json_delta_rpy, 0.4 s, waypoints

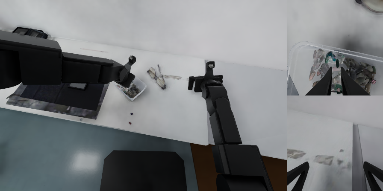R 601 -266 58, 82 -8 -56, -1 -99 14, 99. L 583 104 32, 29 -18 -94, -51 -86 1, 16. Base. Camera 217 25 580, 47 -1 -88, 2 -100 2

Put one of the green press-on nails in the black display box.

{"left": {"position": {"x": 2.1, "y": -5.5, "z": -12.3}, "rotation": {"roll": -0.1, "pitch": 0.0, "yaw": -0.1}, "grip": 0.17}, "base": {"forward": -0.1, "left": 0.1, "turn_left": 0.0}}
